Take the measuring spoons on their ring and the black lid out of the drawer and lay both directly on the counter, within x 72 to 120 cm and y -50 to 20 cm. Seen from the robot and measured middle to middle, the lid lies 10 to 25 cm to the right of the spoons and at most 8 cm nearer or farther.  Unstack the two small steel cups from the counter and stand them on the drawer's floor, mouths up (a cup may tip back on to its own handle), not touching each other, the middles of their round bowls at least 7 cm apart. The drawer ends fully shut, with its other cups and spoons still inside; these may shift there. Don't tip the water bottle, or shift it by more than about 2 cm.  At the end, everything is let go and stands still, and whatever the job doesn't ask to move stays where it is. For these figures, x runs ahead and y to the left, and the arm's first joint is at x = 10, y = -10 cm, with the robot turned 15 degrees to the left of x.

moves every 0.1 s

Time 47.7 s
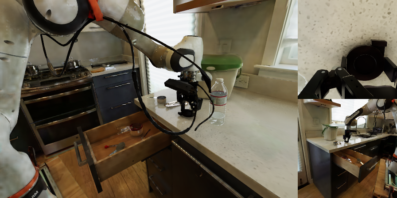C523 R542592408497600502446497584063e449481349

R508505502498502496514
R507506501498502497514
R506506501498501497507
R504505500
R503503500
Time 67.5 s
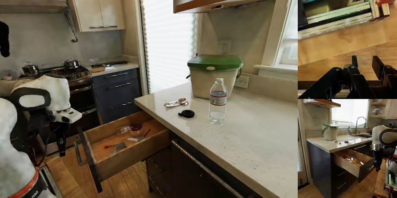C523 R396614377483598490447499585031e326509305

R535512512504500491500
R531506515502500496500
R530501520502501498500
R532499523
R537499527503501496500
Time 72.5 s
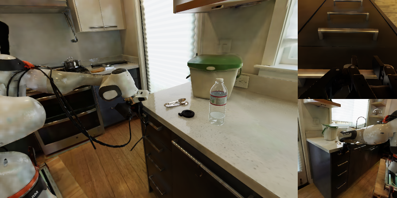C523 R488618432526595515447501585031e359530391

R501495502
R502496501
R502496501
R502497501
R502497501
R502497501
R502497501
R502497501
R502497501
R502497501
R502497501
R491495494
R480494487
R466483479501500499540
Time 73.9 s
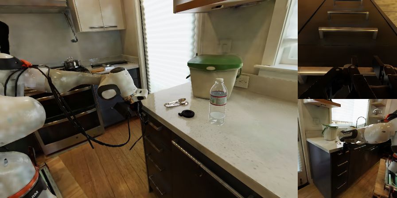C523 R487615432528595516447501585033e356528388

R453476472500500501540
R446469466500500502540
R444465464499500503540
R445463463499500504536
R446463463498500505526
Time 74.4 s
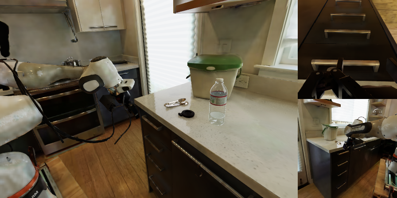C523 R474597424532593518447502585078e342521375

R458479470498500506516
R469495477498500507507e485488475
R480509483498500506500e494495489
R487514486497501506500
R489513489497500505500
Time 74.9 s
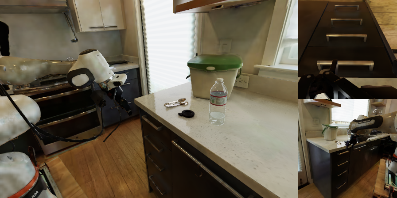C523 R467591420530594518448500585089e337516366

R489512490497500505500
R491511493497500504500
R493508495498500502500
R496505497
R498503499
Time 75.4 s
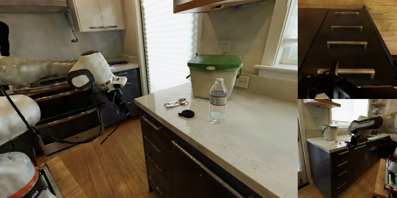C523 R465594418526595516448500585089e336516366

hold
hold
hold
hold
hold
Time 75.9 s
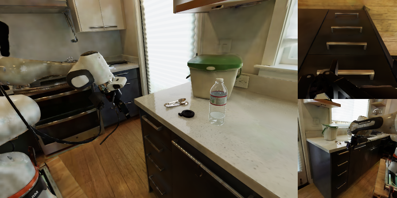C523 R464594418526595516447500585089e336516366

R502499499
R502499499
hold
hold
hold
hold
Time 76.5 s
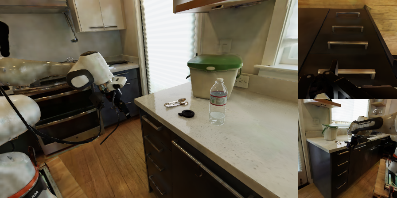C523 R465594418527595516448501585089e336517366

hold
hold
hold
hold
hold
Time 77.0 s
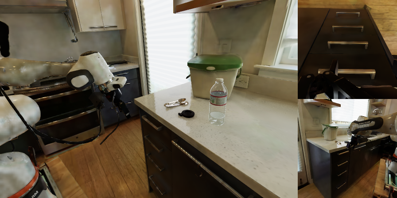C523 R465594418527595516448501585089e336517366

hold
hold
hold
hold
hold
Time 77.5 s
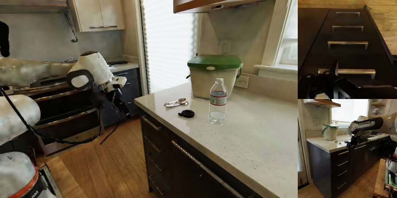C523 R465594418527595516448501585089e336517366

hold
hold
hold
hold
hold
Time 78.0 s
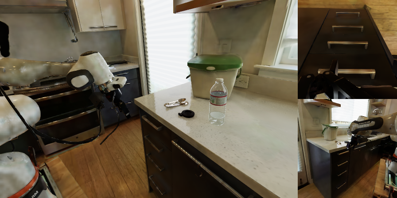C523 R465594418527595516448501585089e336517366

done
